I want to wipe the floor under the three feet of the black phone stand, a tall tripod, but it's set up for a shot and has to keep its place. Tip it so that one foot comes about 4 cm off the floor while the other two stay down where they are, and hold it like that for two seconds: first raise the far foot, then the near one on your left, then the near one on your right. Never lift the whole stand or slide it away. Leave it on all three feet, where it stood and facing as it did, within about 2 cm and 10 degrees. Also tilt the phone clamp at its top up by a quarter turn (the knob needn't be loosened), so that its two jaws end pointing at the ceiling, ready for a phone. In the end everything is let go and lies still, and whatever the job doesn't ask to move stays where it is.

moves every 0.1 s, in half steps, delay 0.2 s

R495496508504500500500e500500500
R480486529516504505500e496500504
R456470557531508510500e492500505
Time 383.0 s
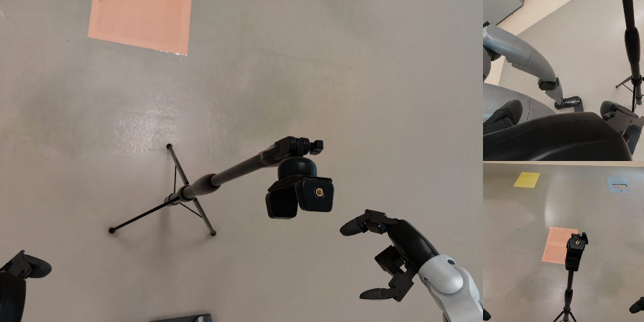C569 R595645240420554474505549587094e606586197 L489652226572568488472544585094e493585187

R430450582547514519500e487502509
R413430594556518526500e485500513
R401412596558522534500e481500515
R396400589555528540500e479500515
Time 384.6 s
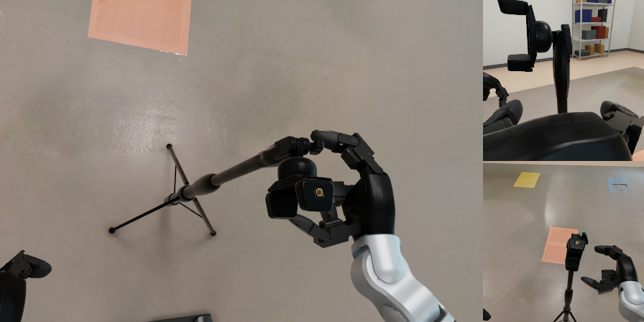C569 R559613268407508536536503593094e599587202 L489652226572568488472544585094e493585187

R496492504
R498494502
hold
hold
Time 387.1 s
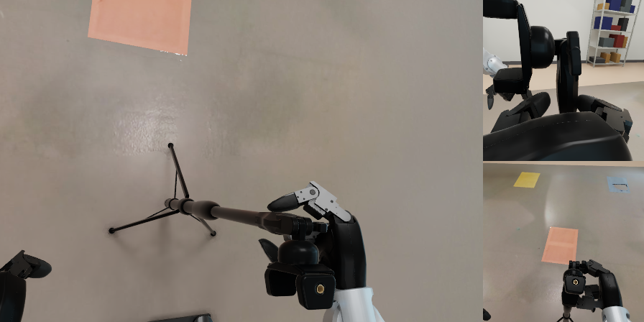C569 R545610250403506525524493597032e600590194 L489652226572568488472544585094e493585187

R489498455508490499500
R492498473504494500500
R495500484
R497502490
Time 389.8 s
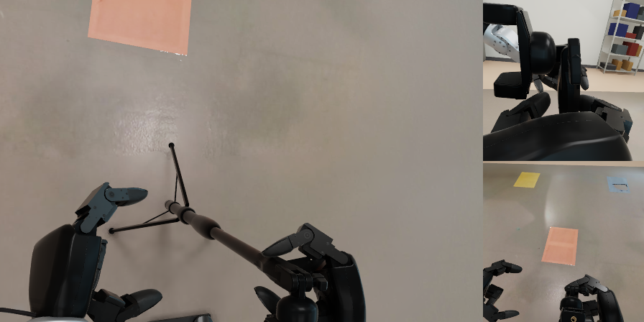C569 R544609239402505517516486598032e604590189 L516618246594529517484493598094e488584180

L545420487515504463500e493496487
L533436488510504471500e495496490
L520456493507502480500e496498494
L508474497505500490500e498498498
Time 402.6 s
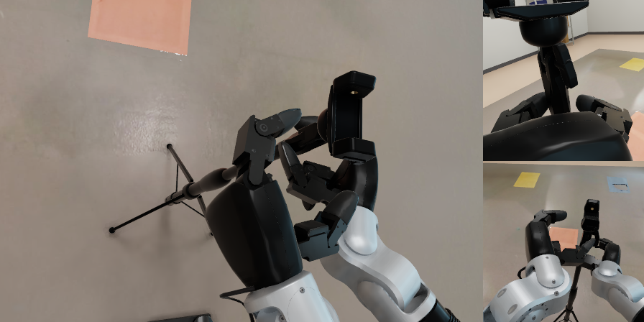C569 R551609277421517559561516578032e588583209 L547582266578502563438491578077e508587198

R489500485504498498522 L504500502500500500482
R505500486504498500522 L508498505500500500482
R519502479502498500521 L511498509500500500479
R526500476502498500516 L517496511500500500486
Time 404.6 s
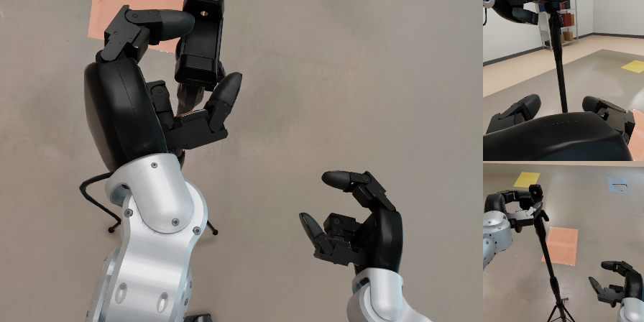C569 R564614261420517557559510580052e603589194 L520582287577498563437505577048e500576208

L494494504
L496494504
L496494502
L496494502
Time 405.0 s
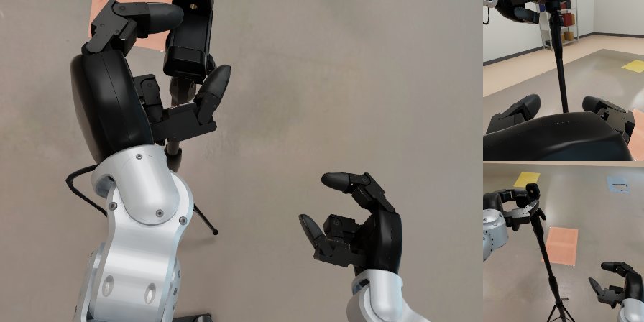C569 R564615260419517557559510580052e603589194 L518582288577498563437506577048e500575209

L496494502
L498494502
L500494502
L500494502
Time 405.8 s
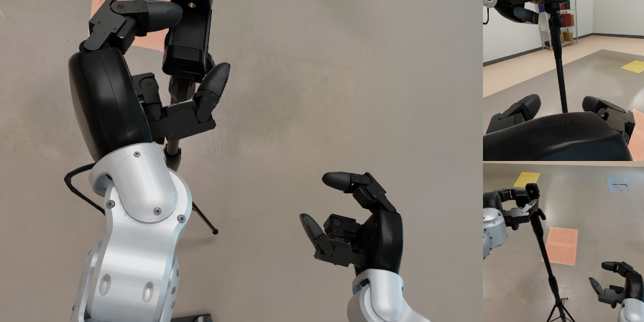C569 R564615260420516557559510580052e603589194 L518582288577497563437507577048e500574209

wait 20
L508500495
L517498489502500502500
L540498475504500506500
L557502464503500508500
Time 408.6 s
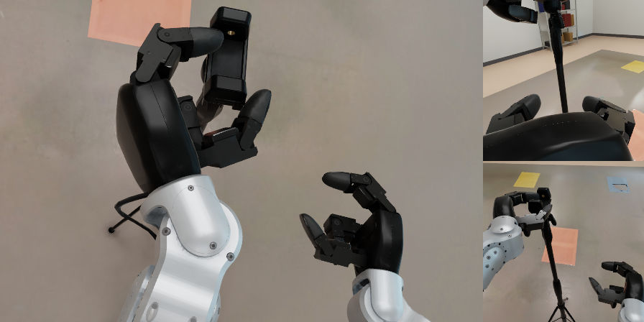C569 R564615260420516557559510580052e603589194 L528581282577497563437502578048e502579205

L584506444507500515500
L576508449505500512500
L555510462503498510500
L538510472503498508500
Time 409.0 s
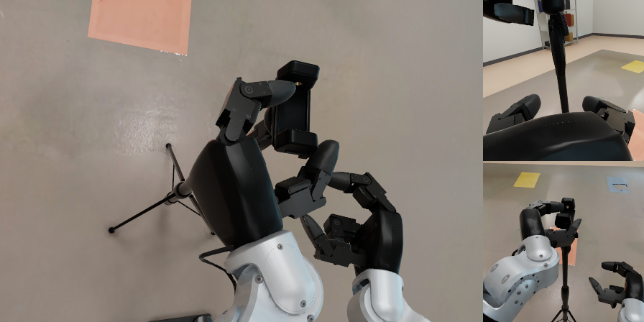C569 R564615260420516557559510580052e603589194 L544581273578500563437495578048e508584202

L517508481502500506516
L505508484500500504516
L492506477498500502515
L482506471498500502513
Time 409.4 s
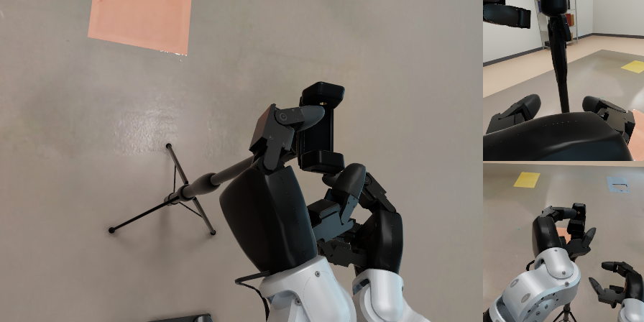C569 R564615260420516557559510580052e603589194 L550581269578501563437491577050e511586200

L470504462498500500514
L467502460498500500512
L459502453498500500509
L457504449498500500507
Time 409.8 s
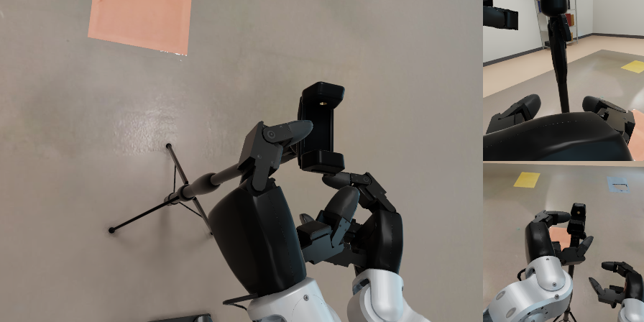C569 R564615260420516557559510580052e603589194 L546581264578502563437491577059e507587196

L461506453500500498506
L468506462500500498506
L484504477500500498505
L493504487498500498505
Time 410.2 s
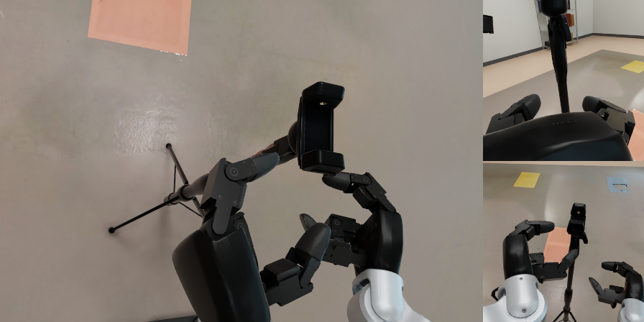C569 R564615260420516557559510580052e603589194 L539582256577503563437490577063e501588189

L498504494498500498505
L498508496496500500505
L496508496496500500505
L496510496496500500505
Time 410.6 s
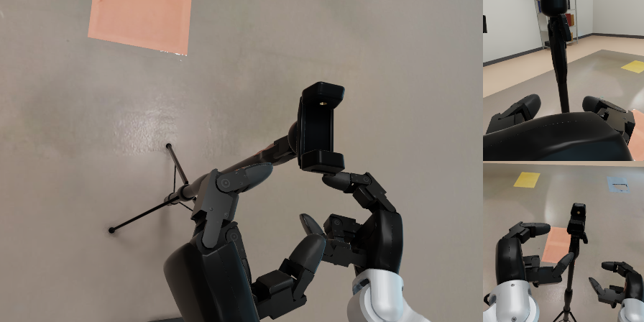C569 R564615260420516557559510580052e603589194 L538581255578501563438490578063e500589187

L498508496
L500504498
hold
hold
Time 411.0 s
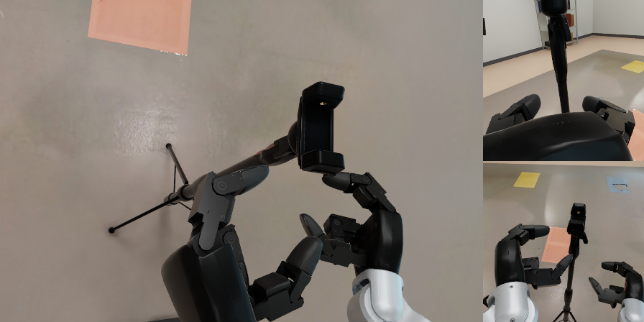C569 R564615260420516557559510580052e603589194 L537582254578502563437491578063e499589187

hold
hold
hold
hold
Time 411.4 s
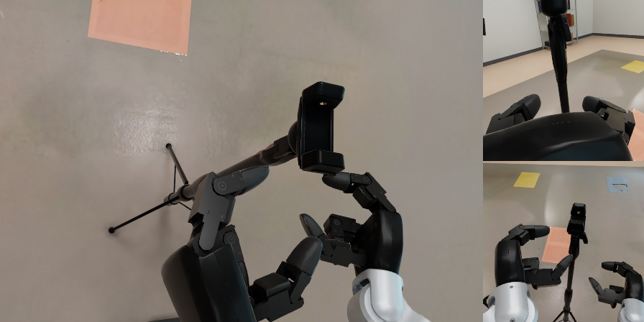C569 R564615260420516557559510580052e603589194 L537582254578502563438491578063e499589187

hold
hold
hold
hold
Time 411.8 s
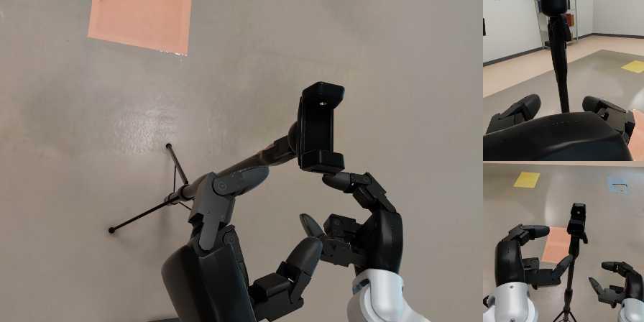C569 R564615260420516557559510580052e603589194 L537582254578502563438491578063e499589187

hold
hold
hold
hold
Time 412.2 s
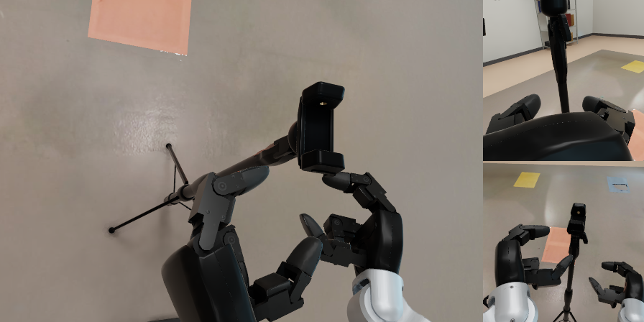C569 R564615260420516557559510580052e603589194 L537582254578502563438491578064e499589187

done
